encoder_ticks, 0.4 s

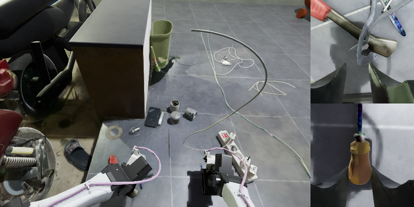R joints -11 63 25 -33 -6 -11, 175 -252 21, 33 4 -94, 2 -100 -3, 31. L joints -49 69 41 -49 -22 -25, 164 116 78, 41 8 -91, -32 -92 -23, 34. Camera -44 -3 821, 68 0 -74, 3 -100 3
1926,2767,2334,1672,1984,1926,31,1490,2838,2517,1494,1803,1767,34

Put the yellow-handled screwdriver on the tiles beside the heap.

1924,2767,2333,1689,2008,1935,0,1490,2838,2517,1494,1803,1768,34
